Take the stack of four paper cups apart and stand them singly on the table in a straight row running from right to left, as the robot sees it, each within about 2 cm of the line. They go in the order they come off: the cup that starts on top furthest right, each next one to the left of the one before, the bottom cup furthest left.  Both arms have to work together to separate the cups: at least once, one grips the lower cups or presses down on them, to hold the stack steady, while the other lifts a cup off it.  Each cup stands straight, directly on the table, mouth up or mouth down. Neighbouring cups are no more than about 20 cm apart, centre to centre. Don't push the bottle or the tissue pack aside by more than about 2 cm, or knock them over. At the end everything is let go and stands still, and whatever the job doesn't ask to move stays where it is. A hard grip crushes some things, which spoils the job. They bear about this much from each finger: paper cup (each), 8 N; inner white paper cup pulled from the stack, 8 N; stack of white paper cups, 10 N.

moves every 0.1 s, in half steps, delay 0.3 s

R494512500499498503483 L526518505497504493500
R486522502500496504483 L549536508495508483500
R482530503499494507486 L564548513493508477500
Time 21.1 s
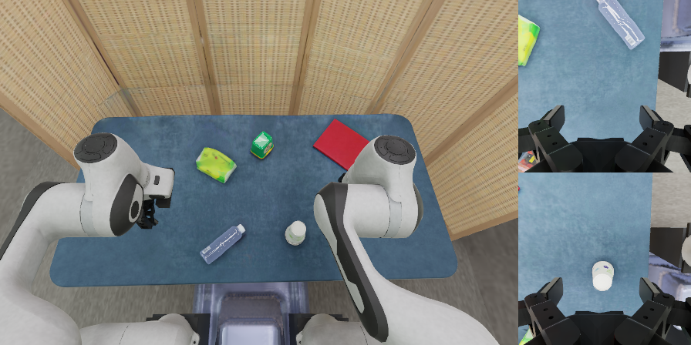C563 R562685312501600501499501400085e559603193 L433685314499600504499504400085e434603193

R482530503499494507495 L559544512493508479500
R484528502499496509500 L558538511494508481500
R484528502501496508500 L562540509495508478500
R484528502499494507500 L560544510495508478500
R484528502499494507500 L558544511493508479500
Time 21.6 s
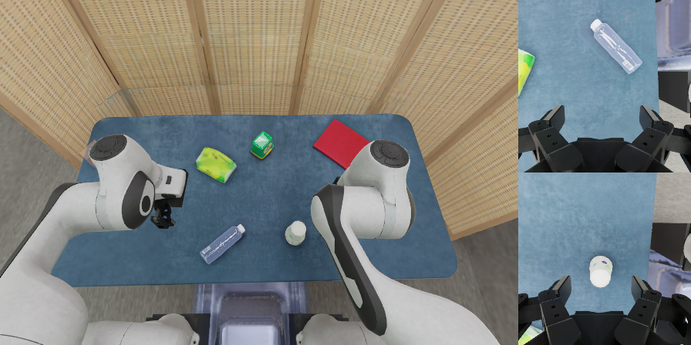C563 R558691312496600500502500400068e560602195 L447694316516599498492499400085e431599202

R483528505499496507500 L560540510493508479500
R486530503500496506500 L560540510493510479500
R486530502499494507500 L560540510495510478500
R484528502499494507500 L562540509493508479500
R484528504499496507500 L562540509493508479500
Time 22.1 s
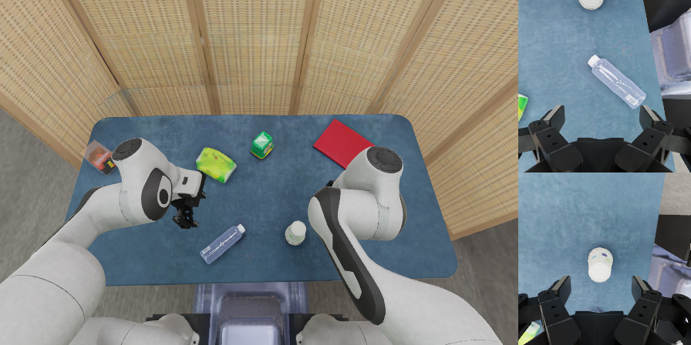C563 R554698313490599499507500400068e562600198 L463705317533594490483496402085e429596215

R484528504501496508500 L560540510493508479500
R486530502499494509500 L560540510495508478500
R486530502499494507500 L560540510496508480500
R484530504499494507500 L561540507494508481500
R484530504500496506500 L562540509493508479500
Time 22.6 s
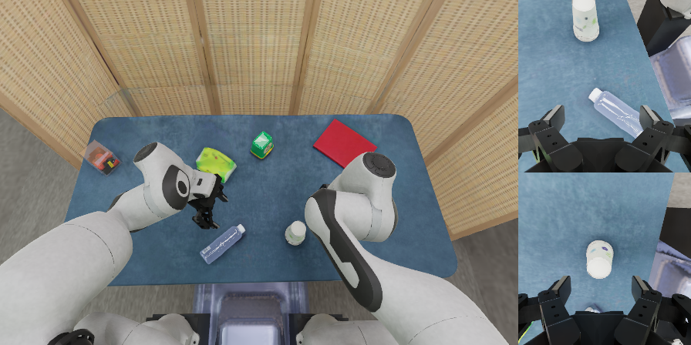C563 R550706313484599498511500401068e563599203 L478716319549585482474494404085e432595233

R487530501499496507500 L560540508493508479500
R486530502499494507500 L560540508495508478500
R484530504499494509500 L563538506493508479500
R487530505500496506500 L563538506493508479500
R487530501500496506500 L562540509493508479500
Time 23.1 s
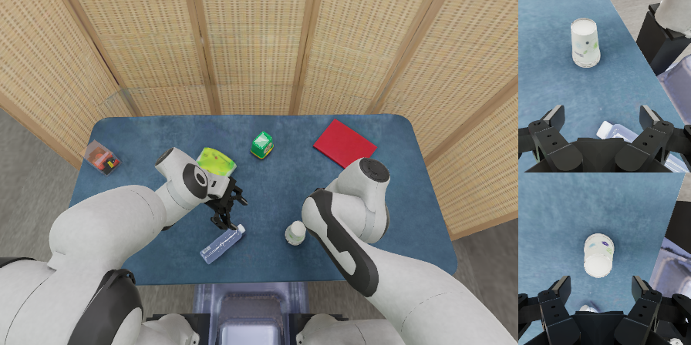C563 R546713313478598495516499401068e564597209 L494726319562574473466494406085e440598251

R486528502499494507500 L561538507495508478500
R486530503499494509500 L561540505493508479500
R487530505499496507500 L561540505493508479500
R488528503500496506500 L555536508494508481500
R492518501 L537522506497504486500
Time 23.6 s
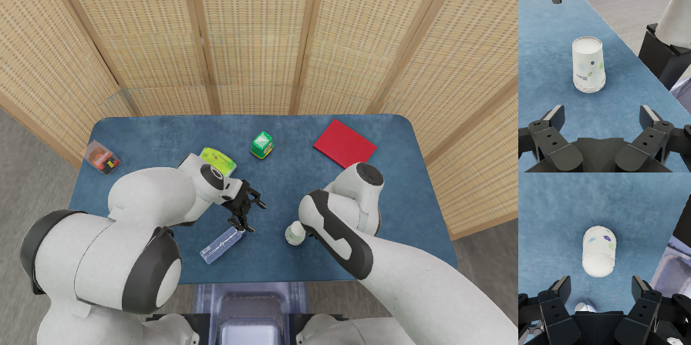C563 R543721313472596493521499402068e565596217 L511738320572558463457496410085e449607269

R494514502500498504500 L528516506498504490500
R494512502 L527512502498504490500
R493516503500498504500 L529518503496504491500
R495514504 L525518503496502491500
R496510502499498503500 L517510504499502492500
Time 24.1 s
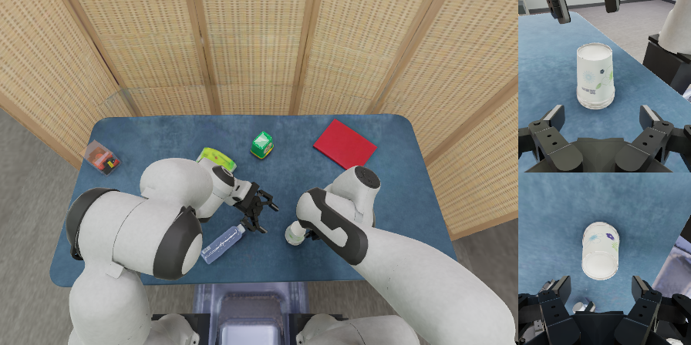C563 R541726313469595492523500403068e565595223 L520743321576549458452498412085e453615279

R496508502 L514508503500502494500
R494506502 L514508503
R497506503501498502500 L515508500498500494500
R498506501 L513508501
R498508501499498503500 L512508502498502494500
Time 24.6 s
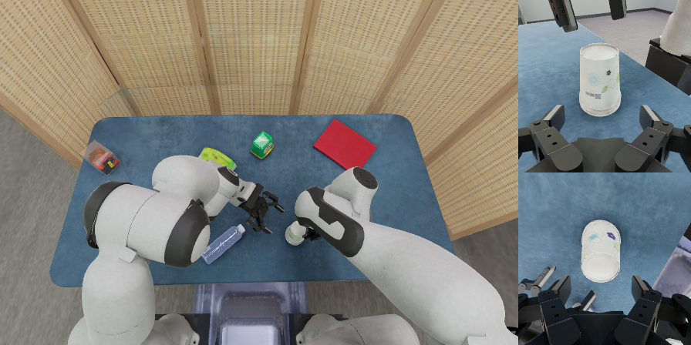C563 R540728314468594492524499403068e564595226 L524746321578545456451500413085e455619283

R496506502 L508504503
R499502503 L503500503
hold
hold
hold
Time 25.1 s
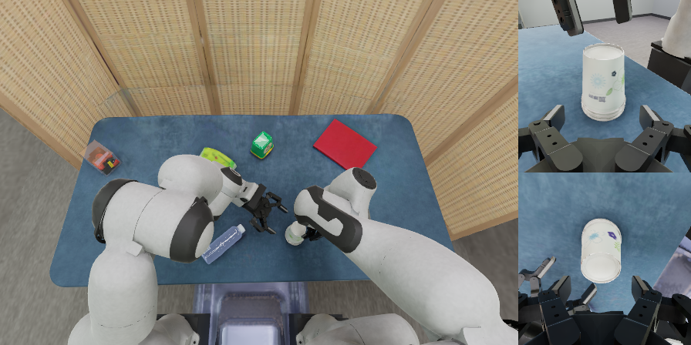C563 R540729314467594491525499403068e564595228 L526747321579542455450500413085e456622285

hold
R500506500 L524512484
R500512500 L542522472
R500516500 L552528470
R501512502 L531518485
R501506502503502501500 L516512496
R501506502 L516516496
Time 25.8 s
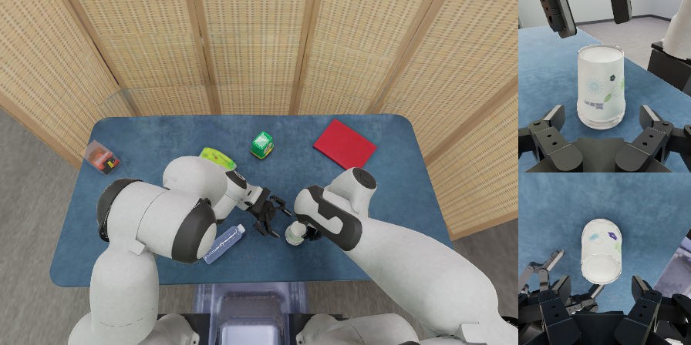C563 R540730314467594491525499403068e564595229 L533751316578542454449500414085e458623286

R502508499 L521522489
R499508498 L522520491
R500506500 L514512497
R500506500 L511508500
R501506502 L512510497
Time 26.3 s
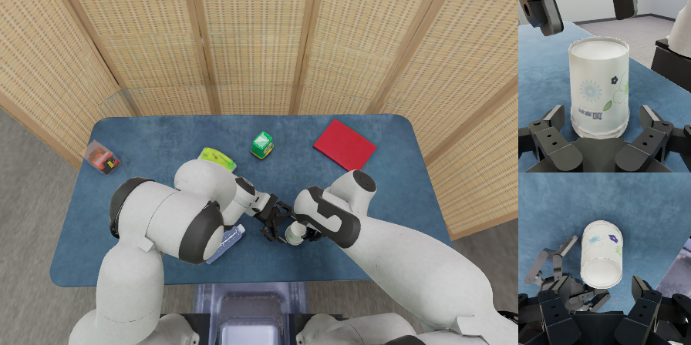C563 R540732314466594492525500403068e564595230 L538754314578542454450500414085e461625287

R501506502 L513512495
R501506502 L513514495
L508510499
L505504502
hold
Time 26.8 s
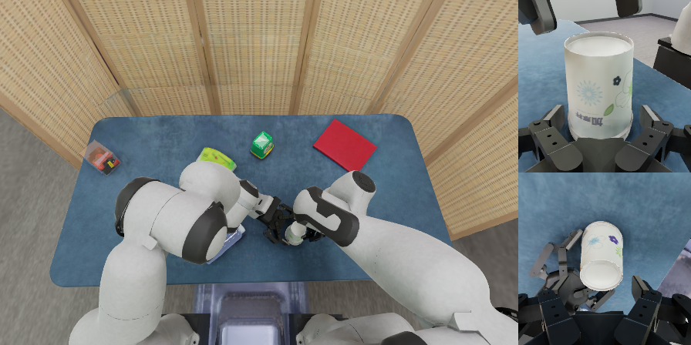C563 R540732314466594492525500403068e563595231 L540756312578542454450500414085e462627287

hold
hold
hold
hold
hold
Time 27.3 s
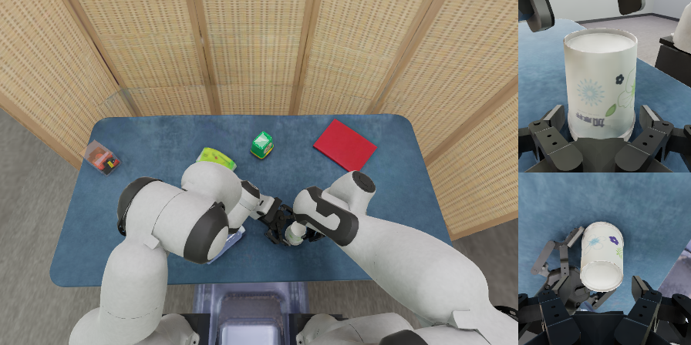C563 R540733314467594492525500403068e563595232 L541757312579542455450500413085e462627288

R500506500
R500512500
R502516499
R500516500
R500508500
R500510500
R500512500
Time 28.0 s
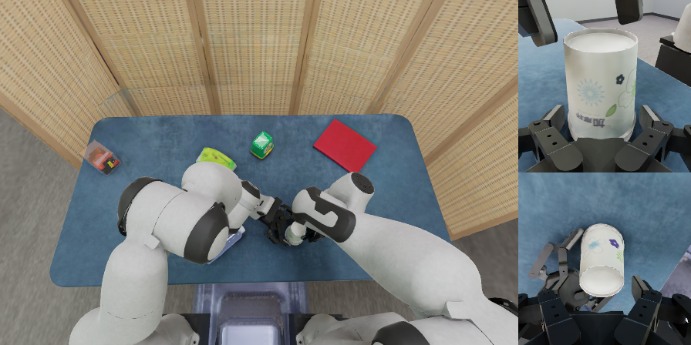C563 R540736314467594492524500403068e562595235 L541757312579542455450500413085e463627288

R500516500
R500516500
R500508500
R500504500500500500489
R498504501500500500489
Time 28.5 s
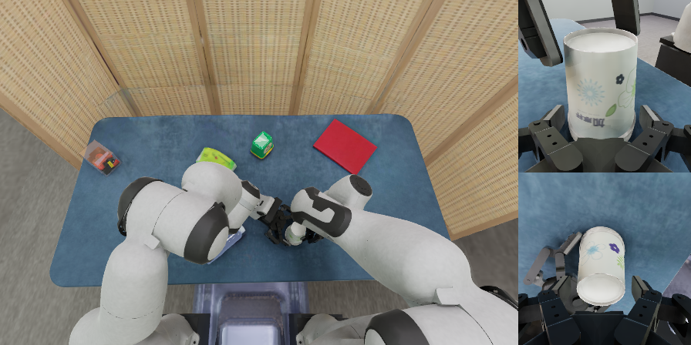C563 R540739314467594492525500403068e561595238 L541757312579542455450500413085e463627288

R498506501500500500492
R500508500
R500508500
R500508500
R500508500
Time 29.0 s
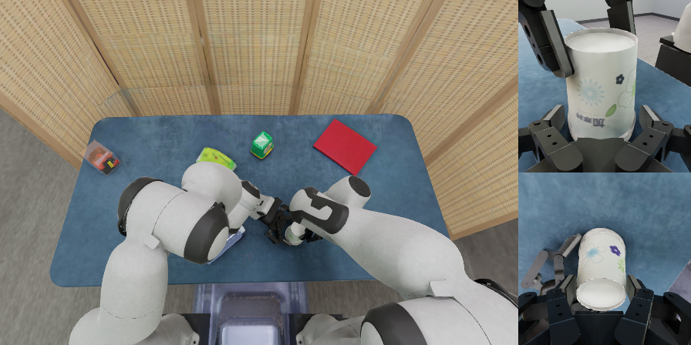C563 R540740314467594492525500403057e561595240 L541757312579542455450500413085e463627288

R500508500
R500508500
R500510500
R500500500
R500500500
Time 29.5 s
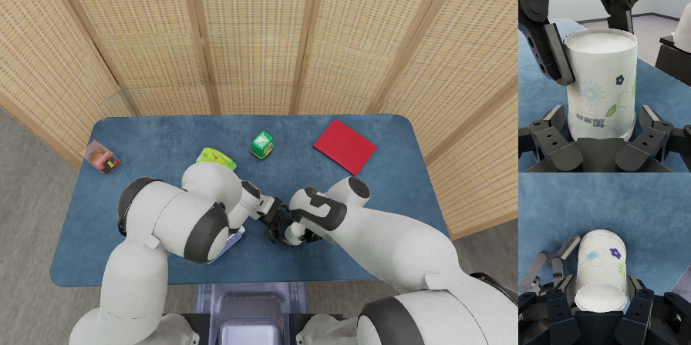C563 R540742314466594492524500403057e560595241 L541757312579542455450500413085e463627288

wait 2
R504482500
R507464501
R506468500
R503488497
R501506493
